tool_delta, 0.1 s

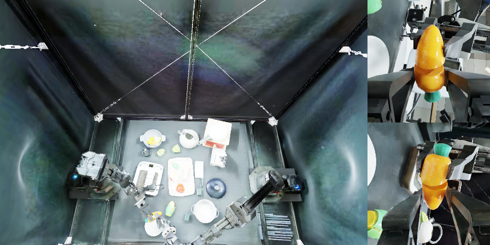R -94 1145 52, -67 25 70, -19 -97 16, 28. L -126 1146 37, 66 19 -73, 14 -98 -13, 31. Camera 1259, 3 89 45, 100 -3 0

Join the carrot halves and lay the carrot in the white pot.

R501503499500500500489 L513501499499502499489
